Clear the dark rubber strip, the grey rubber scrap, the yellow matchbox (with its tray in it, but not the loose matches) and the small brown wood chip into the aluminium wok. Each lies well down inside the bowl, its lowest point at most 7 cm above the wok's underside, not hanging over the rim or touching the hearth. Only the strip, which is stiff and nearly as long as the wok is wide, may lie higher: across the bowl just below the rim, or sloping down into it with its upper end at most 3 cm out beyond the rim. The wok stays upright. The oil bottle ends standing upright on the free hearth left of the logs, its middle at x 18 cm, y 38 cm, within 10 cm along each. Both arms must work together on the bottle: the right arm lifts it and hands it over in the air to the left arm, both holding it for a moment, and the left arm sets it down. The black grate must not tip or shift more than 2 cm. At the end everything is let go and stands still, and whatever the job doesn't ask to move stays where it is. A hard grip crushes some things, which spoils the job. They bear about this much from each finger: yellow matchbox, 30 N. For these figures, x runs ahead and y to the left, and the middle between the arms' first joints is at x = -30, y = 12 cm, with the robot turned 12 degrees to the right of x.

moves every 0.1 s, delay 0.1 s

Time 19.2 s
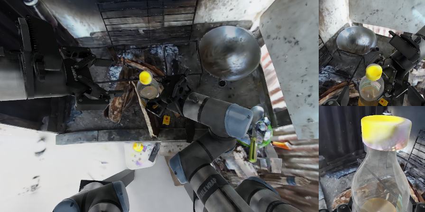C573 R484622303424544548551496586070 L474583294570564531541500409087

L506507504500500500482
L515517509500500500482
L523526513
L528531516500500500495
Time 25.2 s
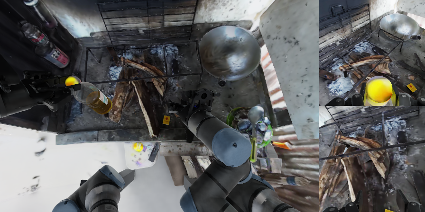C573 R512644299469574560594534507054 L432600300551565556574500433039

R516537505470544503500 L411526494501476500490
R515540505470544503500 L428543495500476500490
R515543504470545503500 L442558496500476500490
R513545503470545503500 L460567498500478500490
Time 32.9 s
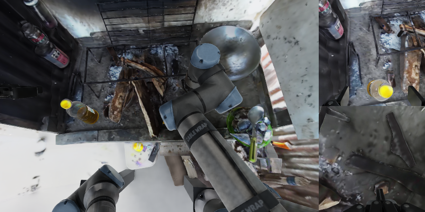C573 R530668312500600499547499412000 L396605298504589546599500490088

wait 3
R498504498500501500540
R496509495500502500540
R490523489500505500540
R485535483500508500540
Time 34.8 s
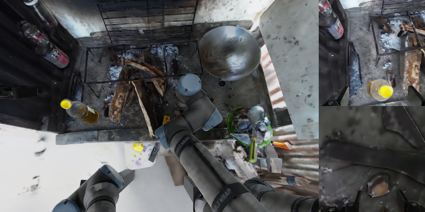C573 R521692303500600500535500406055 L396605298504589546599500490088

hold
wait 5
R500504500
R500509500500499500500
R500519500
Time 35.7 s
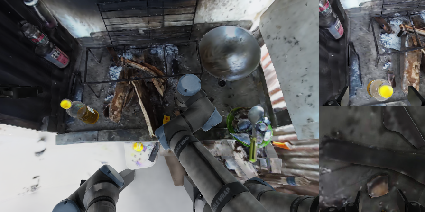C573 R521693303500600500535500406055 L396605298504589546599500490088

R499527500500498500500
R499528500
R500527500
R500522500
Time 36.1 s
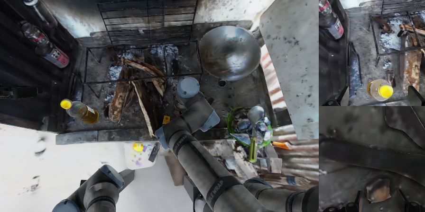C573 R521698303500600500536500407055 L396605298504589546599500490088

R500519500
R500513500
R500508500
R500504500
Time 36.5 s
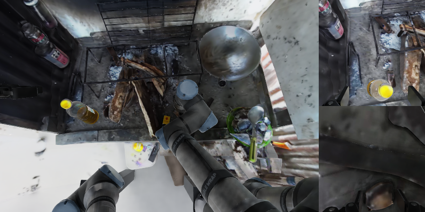C573 R521703303500600500536500407055 L396605298504589546599500490088

R500502500
hold
hold
hold
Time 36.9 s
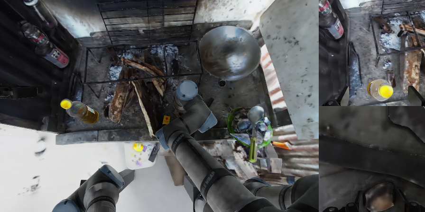C573 R521704303500600500536500407055 L396605298504589546599500490088

hold
R500499500500500500460
R500499500500500500460
R500499500500500500460
hold
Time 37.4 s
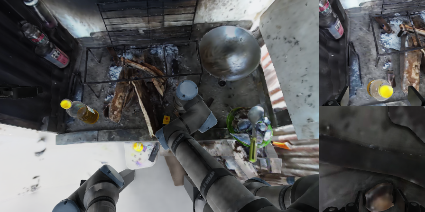C573 R521704303500600500536500407051 L396605298504589546599500490088

R500499500500500500460
R500499501500500500460
R500499501500500500460
R500494501500500500460
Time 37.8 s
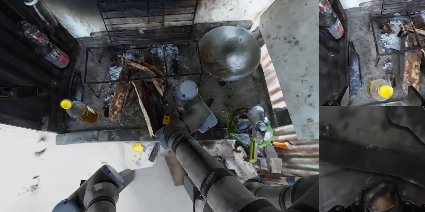C573 R521703303500600500536500407042 L396605298504589546599500490088

R500488500
R500474500
R501461501
R505442505500497500490
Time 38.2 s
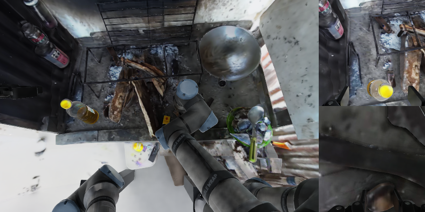C573 R521701303500600500536500407042 L396605298504589546599500490088

R510426510500494500490
R517416517500491500490
R523410523500488500490
R532419534500486500490
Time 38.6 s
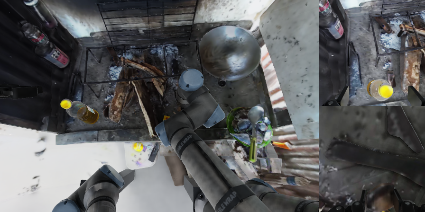C573 R523685305500600500540500408042 L396605298504589546599500490088

R540430542500485500490
R551450555500485500490
R560467564500484500490
R567482572500484500490
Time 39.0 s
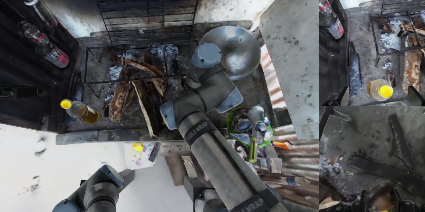C573 R532667315500600500551500414042 L396605298504589546599500490088

R572491577499484500490
R574497579499484500490
R576500580499485500490
R576502581500485500490
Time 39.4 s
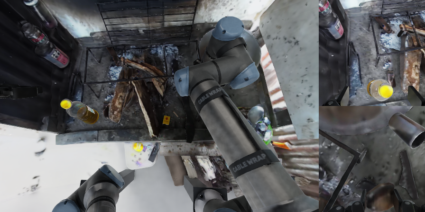C573 R548663333500600500562500422042 L396605298504589546599500490088

R576503581500485500490
R576504581500485500490
R575505580500484500490
R569514573499485500490
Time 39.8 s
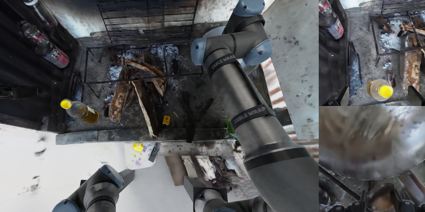C573 R566663353500600500571500430042 L396605298504589546599500490088

R563523566499485500490
R550541553499489500490
R540556541500492500490
R527569527500496500490
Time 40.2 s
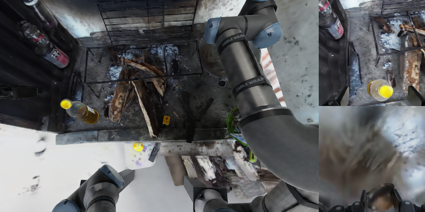C573 R581667369500600499579500439042 L396605298504589546599500490088

R517577517
R509574509
R505570503
R502558501
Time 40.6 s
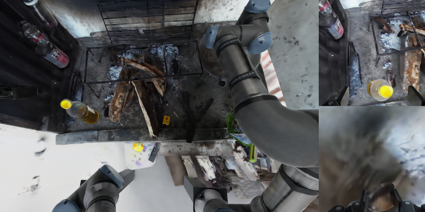C573 R585683375500600500581500441042 L396605298504589546599500490088

R501548500
R501537499
R501530499
R501521499
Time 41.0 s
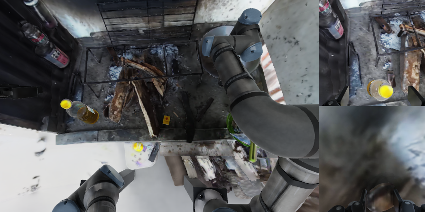C573 R586695375500600500581500441042 L396605298504589546599500490088

R501514499
R500510499
R500507499
R500505499
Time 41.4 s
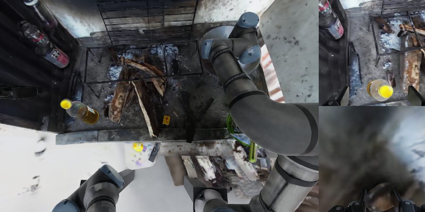C573 R586698375500600500581500441042 L396605298504589546599500490088

R500503499
hold
hold
hold
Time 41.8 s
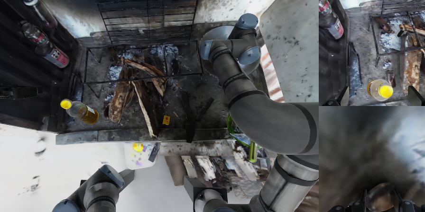C573 R586700375500600500581500441042 L396605298504589546599500490088

hold
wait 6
R500498501500500500520
R500498501500500500520
R500498501500500500520
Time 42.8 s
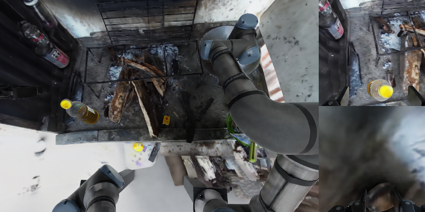C573 R586700375500600499581500441042 L396605298504589546599500490088

R500499500500500500520
R500494500500500500520
R500488500500500500507
R500472500
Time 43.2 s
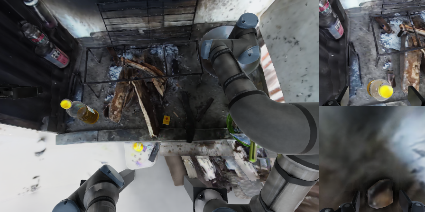C573 R586699375500600499581500441062 L396605298504589546599500490088

R500458500
R500438499
R499422498
R492419491
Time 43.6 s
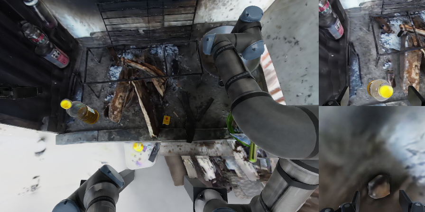C573 R586690375500600499581500441062 L396605298504589546599500490088

R485420484500502500500
R471434471500509500500
R459447460500516500500
R446466446500523500500
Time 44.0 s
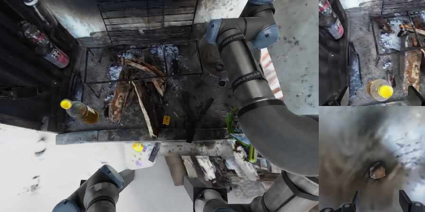C573 R583671372500600500579500439062 L396605298504589546599500490088

R436481435500526500500
R429492428500529500500
R425498424500529500500
R423501422500530500500
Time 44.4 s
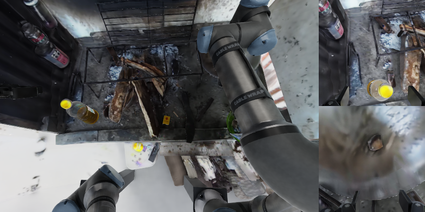C573 R568664358500600500565500424062 L396605298504589546599500490088

R423503421500530500500
R422504421500530500500
R422504420500530500500
R423504420500530500500
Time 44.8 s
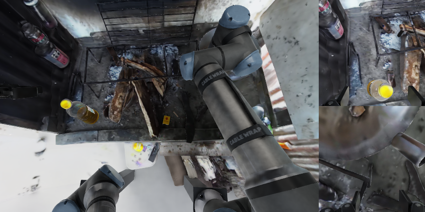C573 R550664339500600500544500410062 L396605298504589546599500490088

R423504420500530500500
R423505420500531500500
R423506420500531500500
R424512422500531500500
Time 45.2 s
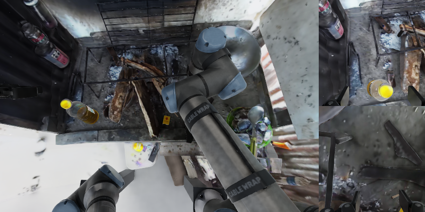C573 R531664320500600500520500402062 L396605298504589546599500490088

R425517423500530500500
R433530430500529500500
R440541437500527500500
R455553452500521500500
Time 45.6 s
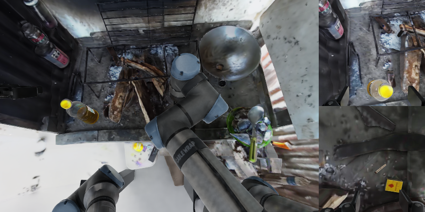C573 R513668302500600500495500400062 L396605298504589546599500490088

R467563465500514500500
R480563478500508500500
R489561486499504500500
R495550492
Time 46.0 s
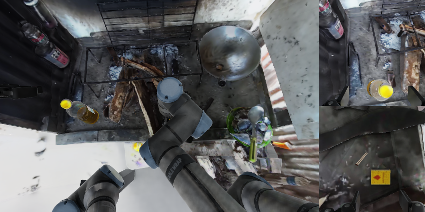C573 R504681293500600501481501402062 L396605298504589546599500490088

R498539495
R499526497
R500516498
R500510498
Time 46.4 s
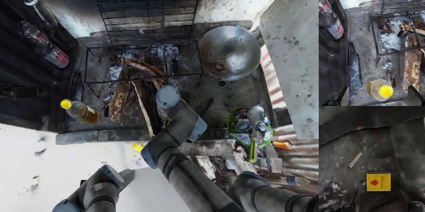C573 R503690291500600500480500402062 L396605298504589546599500490088

R500506498
R501504498
R501504498
R501503499
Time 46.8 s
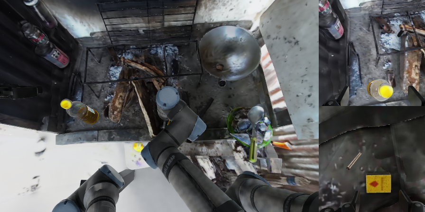C573 R503691291500600500480500402062 L396605298504589546599500490088

R500502499
hold
hold
hold
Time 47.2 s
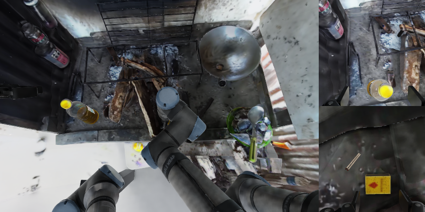C573 R503692291500600500480500402062 L396605298504589546599500490088

hold
R501504500
R501509500
R502518500
R502526500
R502527500
R502527500
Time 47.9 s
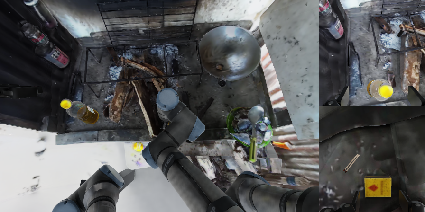C573 R503696291500600500480500402062 L396605298504589546599500490088

R501522500
R501519501
R501513501
R501508501
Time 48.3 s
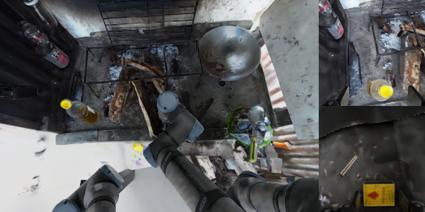C573 R503702291500600500480500402062 L396605298504589546599500490088

R501504500
R501502500
hold
hold
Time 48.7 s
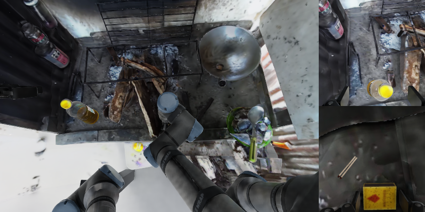C573 R503703291500600500480500402062 L396605298504589546599500490088

hold
hold
R499499500500500500485
R499499500500500500485
R499499500500500500485
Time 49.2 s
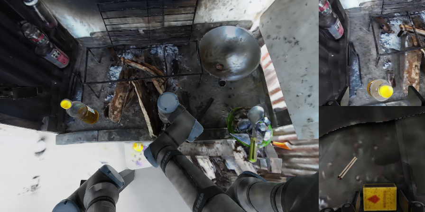C573 R504703291500600500480500402062 L396605298504589546599500490088

hold
R499499501500500500492
hold
hold
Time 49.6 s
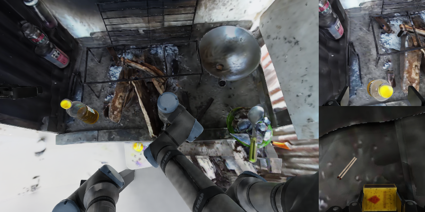C573 R503703291500600500480500402048 L396605298504589546599500490088

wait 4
R501495499
R501489499
R501475499
R500462500
R500455500
R500452500
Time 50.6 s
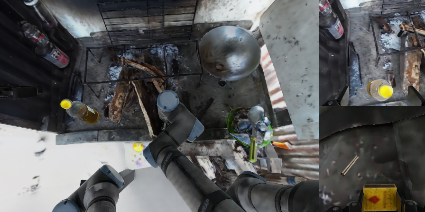C573 R503698291500600500480500402048 L396605298504589546599500490088

R500459500
R500467500
R500479500
R500487500
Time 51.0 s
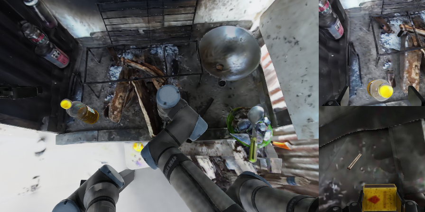C573 R503688291500600500480500402048 L396605298504589546599500490088

R500493500
R500497500
hold
hold
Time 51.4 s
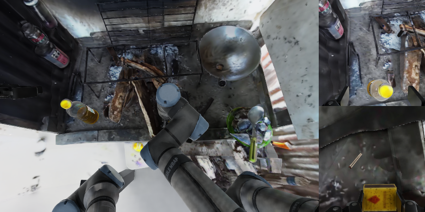C573 R503686291500600500480500402048 L396605298504589546599500490088

hold
R502495502500498500500
R505490504500497500500
R511475510500493500500
R516462516501490500500
R527449527501485500500
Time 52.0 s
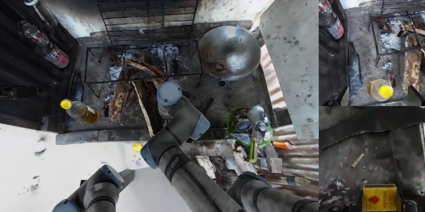C573 R504683292500600500482500402048 L396605298504589546599500490088

R536439537501480500500
R548444549500477500500
R558451559500475500500
R566467567500474500500
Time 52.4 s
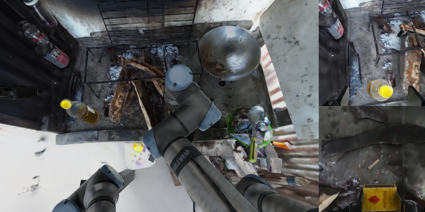C573 R512670300500600500497500400048 L396605298504589546599500490088

R571481572500474500500
R575491575500474500500
R576496577500475500500
R577499578500475500500
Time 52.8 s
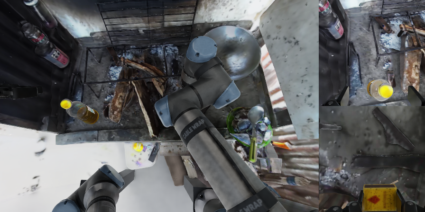C573 R528663317500600500518500402048 L396605298504589546599500490088

R578501578500475500500
R578502578500475500500
R578502578500475500500
R578502578499475500500
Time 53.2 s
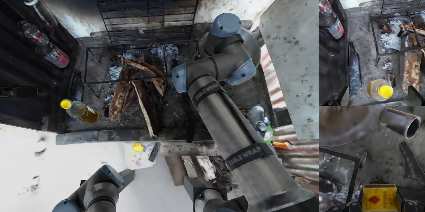C573 R546663336499600501538501408048 L396605298504589546599500490088

R578503579499475500500
R578503579499475500500
R579503579500475500500
R578504578500474500500
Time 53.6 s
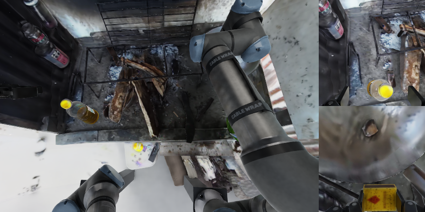C573 R564663356499600500557500418048 L396605298504589546599500490088

R577505577500474500500
R570515570500475500500
R564524563500476500500
R551542550500482500500
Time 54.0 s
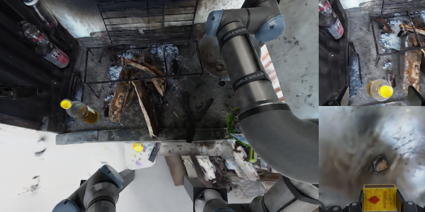C573 R582664374499600500573501432048 L396605298504589546599500490088

R540557539500488500500
R527569525500493500500
R517576516500497500500
R509573508
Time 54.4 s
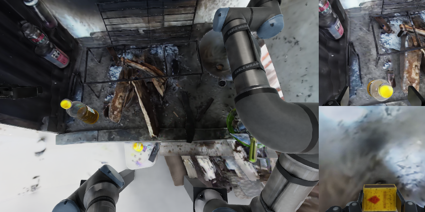C573 R592675385499600500581501441048 L396605298504589546599500490088

R505568503
R502557501
R501547500
R501536499
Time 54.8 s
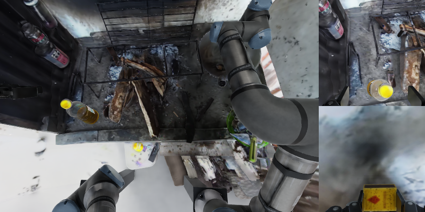C573 R594690387499600501581501441048 L396605298504589546599500490088

R501529499
R501521499
R501514499
R500510499
